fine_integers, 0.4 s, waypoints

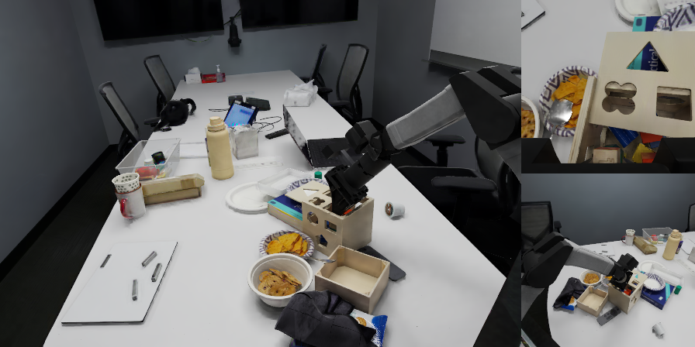R 514 -112 126, 63 21 -75, 10 -98 -19, 33. Camera 82 549 618, 67 -61 -42, -70 -71 -8
51442,-11220,12561,-27536,-432,-9884,3277

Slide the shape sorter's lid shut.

53269,-12339,18875,-27574,-608,-11475,2439
